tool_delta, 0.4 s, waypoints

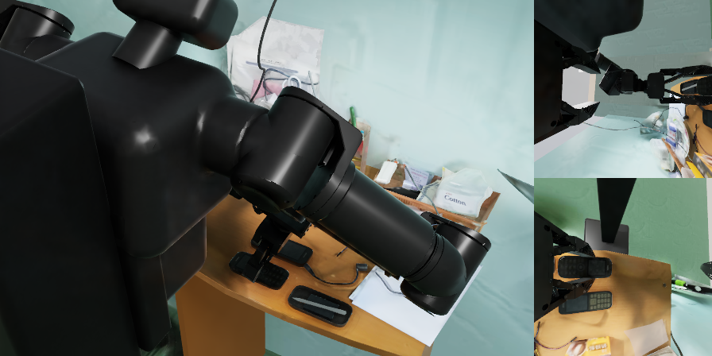R -20 1001 884, -28 95 14, 50 1 87, 50. L -59 709 926, 85 -8 -52, 53 0 85, 69. Camera 1035, 0 65 76, 100 0 0

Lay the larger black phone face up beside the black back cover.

R496503511499500500487 L501501498500500500501
